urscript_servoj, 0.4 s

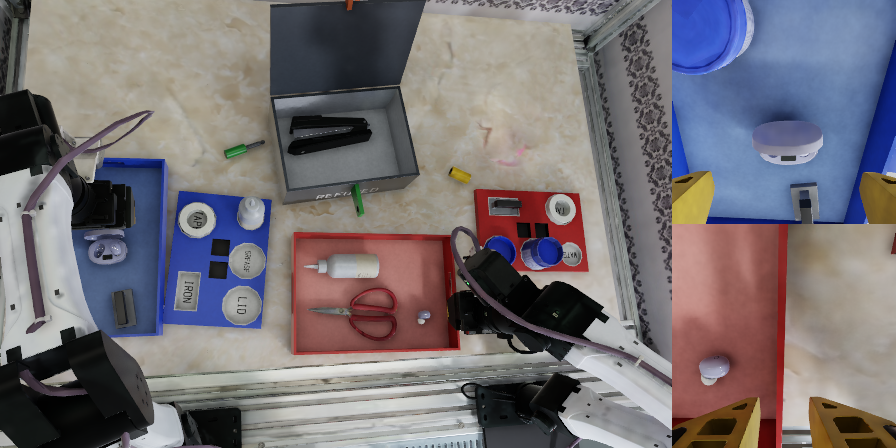R joints 40 76 47 -58 2 40, 168 -174 71, 8 0 -100, -1 -100 0, 23. L joints 21 106 88 -71 0 17, 329 416 111, 0 1 -100, 3 -100 -1, 72. Camera 153 202 860, 20 -19 -96, -5 -98 19
servoj([0.7005, 1.3187, 0.8241, -1.0127, 0.0419, 0.7038]) # right
rq_move(191) # right
servoj([0.3722, 1.8580, 1.5419, -1.2461, 0.0055, 0.2969]) # left
rq_move(58) # left

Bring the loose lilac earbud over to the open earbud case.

servoj([0.7003, 1.3171, 0.8468, -1.0326, 0.0404, 0.7089]) # right
rq_move(190) # right
